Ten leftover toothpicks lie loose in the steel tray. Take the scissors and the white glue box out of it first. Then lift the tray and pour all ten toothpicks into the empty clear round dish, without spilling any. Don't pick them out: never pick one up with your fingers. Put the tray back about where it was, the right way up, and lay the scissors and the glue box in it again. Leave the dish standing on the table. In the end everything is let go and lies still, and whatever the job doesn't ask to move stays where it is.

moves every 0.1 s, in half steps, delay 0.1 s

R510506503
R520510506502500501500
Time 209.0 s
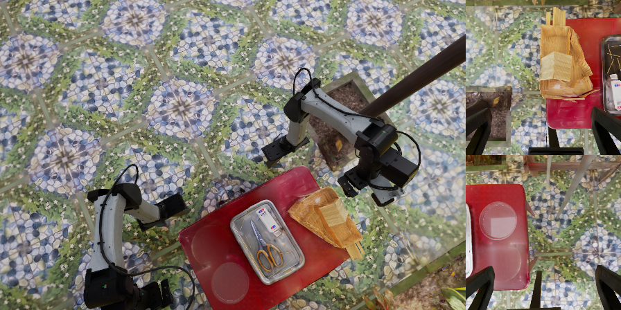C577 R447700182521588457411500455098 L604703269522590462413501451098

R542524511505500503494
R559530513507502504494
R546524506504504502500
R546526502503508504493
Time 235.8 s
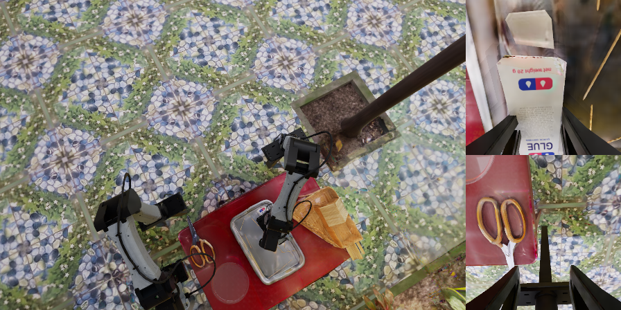C577 R450744198500600501410500457049 L539775242500600502418502443040

R454516494 L428430483
R459516497 L426446491
R460516495 L425466497504498497500
R459514492498494499500 L424480499505498498500
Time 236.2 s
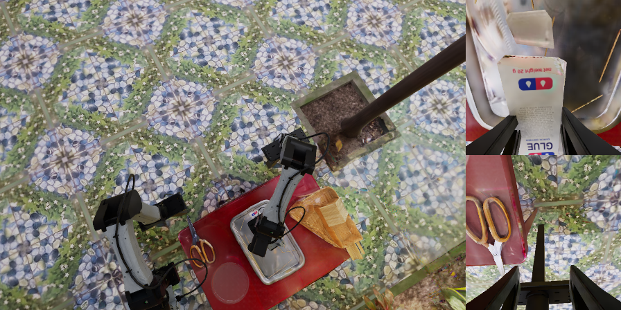C577 R443745196499600502409500458049 L528766238499600499416499446040

R455516492498494499500 L421482495
R455516492498494499500 L417482490
R455516492498492499500 L414480487501496498500
R457516491498492499500 L416482488
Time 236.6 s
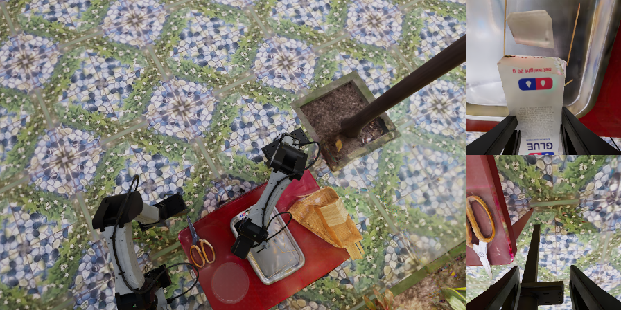C577 R436746194499600502409500459049 L517765237500600501415501448040

R457518491498492499500 L414488491501498498500
R456522493501492498500 L415492494
R456522493501494498500 L420492494
R453526491503494499500 L421504492501496498500
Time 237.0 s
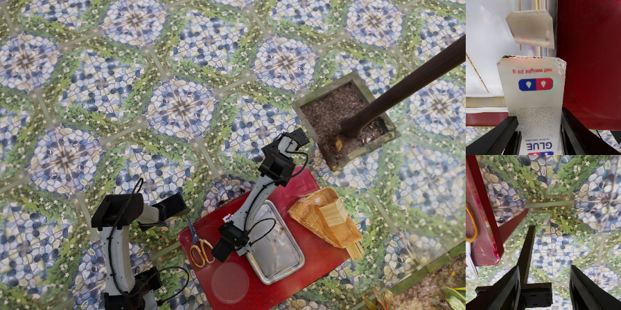C577 R427747191500600500409500459049 L501765233500600501414500450039

R455524490501492498500 L429512494
R462524491501492498500 L442514499502498496500
R464520490501492498500 L461522502
R466520491501492498500 L476522503
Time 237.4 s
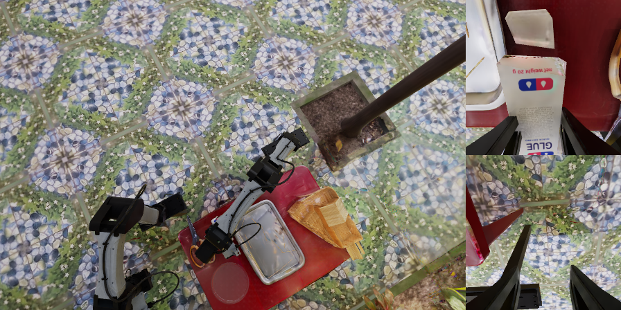C577 R420749189500600501409500459049 L490768231500600501413500451039

R469518491501494498500 L484522501
R478512491 L486516497
R482508491 L484514496
R485506490 L486512497
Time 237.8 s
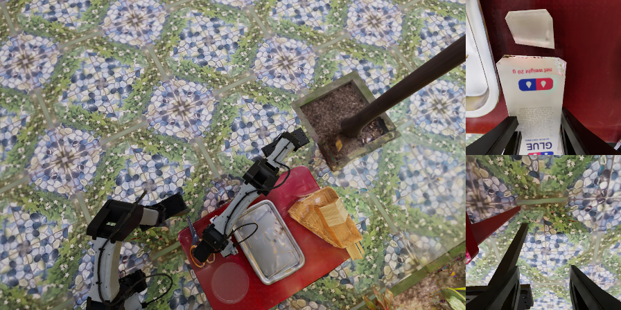C577 R414752189500600503410501457049 L489773232502600503413503450039

R485506490 L488514498
R486504488 L490518502
R489504490 L490514502
R489502490 L491514500
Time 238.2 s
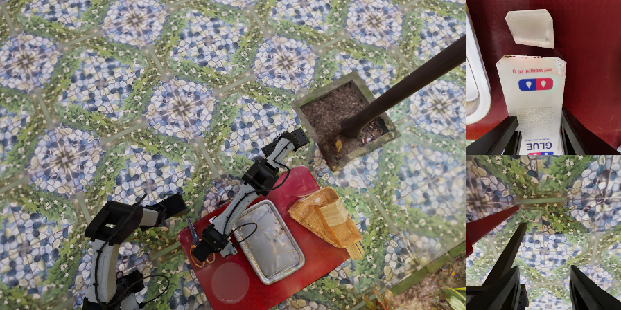C577 R411753188500600503410501457049 L488775231501600502413502450039

R489504490 L492514503
R493502492 L494512503500498500518
R497502492 L494510503500498500518
R501502494 L494508503500498500511
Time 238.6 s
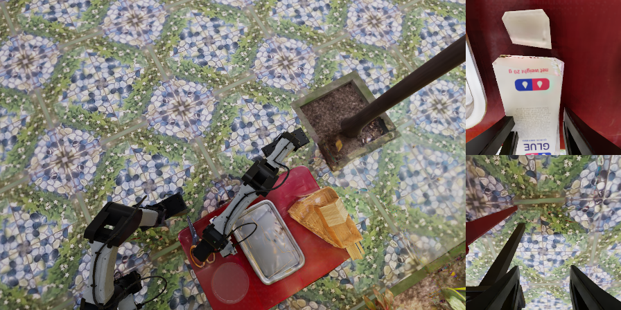C577 R409753187500600502410501456049 L488776231501600502413501450050

R503502495 L494504503
R502502496 L494504503
R502502496 L494504503
R502502496 L494504503
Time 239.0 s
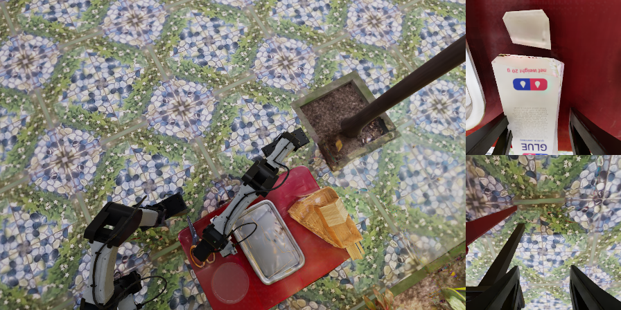C577 R409753187500600502410501456049 L488777231501600501413501450055

R502502496 L494504503
R502502496 L494504503
L494502503
L495502504
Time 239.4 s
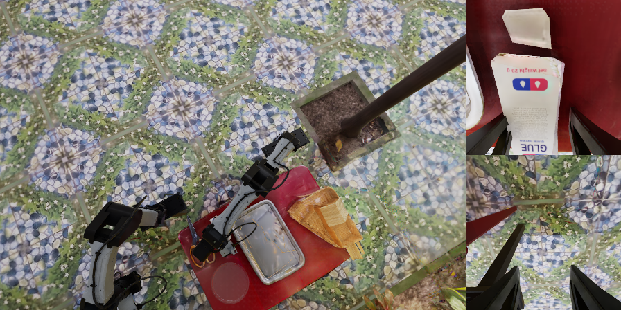C577 R409753187500600502410501456049 L487777231501600501414502450055

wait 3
L497494501
L497488501
L497470501
L497452501
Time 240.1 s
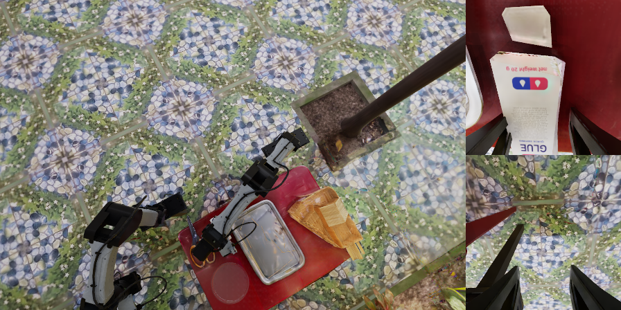C577 R409753186500600501410500456049 L487777231501600502414502449055

L497444501
L499446502
L503460506
L503470506
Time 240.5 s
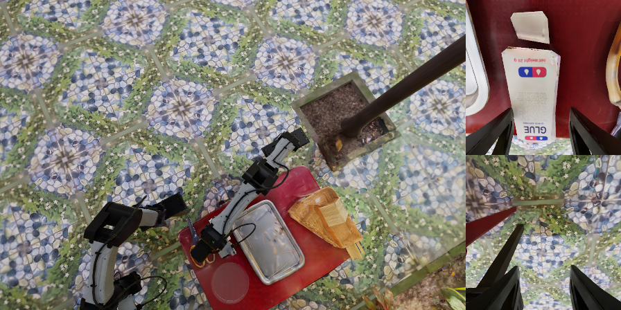C577 R409753186500600501410500456049 L486772231500600501414501449055

L502476505
L501478503
L498478499
L498478499
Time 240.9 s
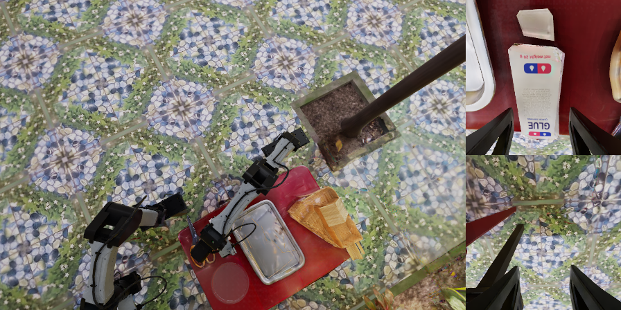C577 R409753186500600501410501456049 L487771232502600502414503449055

L498478499
L498478499
L498478499
L498478499
L498478499
L498478499
L498478499
L498480499
L498484499
L500488500
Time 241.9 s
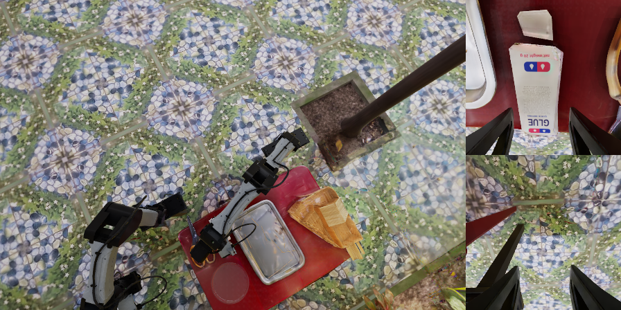C577 R409753186500600501410501456049 L487770232501600502414502449055

L500488500
L498490499
L498490499
L498490499
L499490497
L499490497
L499490497
L499490497
L498490499
L500492500
L500492500
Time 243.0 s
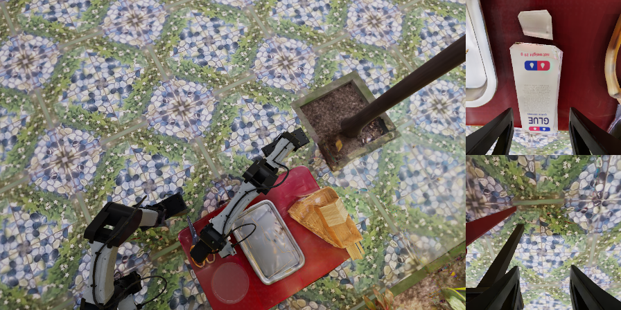C577 R409753186500600501410501456049 L487770232502600502414502449055

L500492500
L502488501498504499500
L504486502497508496500
L507478508496516491500
L514474512494526486500
L522470518492538480494
L531464523490546477494
